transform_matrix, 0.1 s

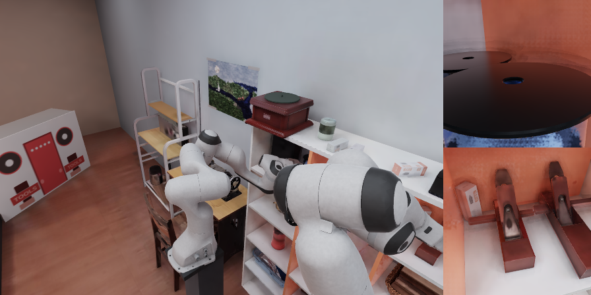R 468 -291 216, 69 -19 -70, -26 -97 0, 55. L 694 263 55, 73 -61 -30, -65 -76 -3, 76. Camera -411 -365 842, 54 70 -47, 79 -61 0
right matrix: 0.672 -0.262 0.693 0.468 -0.180 -0.965 -0.190 -0.291 0.718 0.003 -0.696 0.216; gripper: 0.055
left matrix: 0.211 -0.651 0.729 0.694 -0.220 -0.758 -0.614 0.263 0.952 -0.031 -0.303 0.055; gripper: 0.076

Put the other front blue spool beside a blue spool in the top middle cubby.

right matrix: 0.673 -0.261 0.692 0.468 -0.179 -0.965 -0.190 -0.291 0.718 0.003 -0.696 0.216
left matrix: 0.214 -0.639 0.739 0.704 -0.175 -0.769 -0.614 0.257 0.961 0.002 -0.277 0.052; gripper: 0.078
